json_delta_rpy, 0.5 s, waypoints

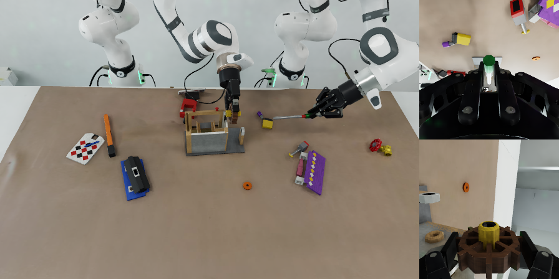R 445 80 160, 92 8 -37, 37 6 93, 76. L 421 366 144, 6 -70 -71, 100 8 0, 17. Camera 1073 -34 853, -60 3 -80, 2 100 3

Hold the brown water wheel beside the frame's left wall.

{"right": {"position": {"x": 4.5, "y": 12.5, "z": -30.5}, "rotation": {"roll": 1.6, "pitch": 0.7, "yaw": -1.1}, "grip": 0.40}, "left": {"position": {"x": 0.1, "y": 0.2, "z": -0.1}, "rotation": {"roll": -0.1, "pitch": 0.0, "yaw": 0.0}, "grip": 0.00}}
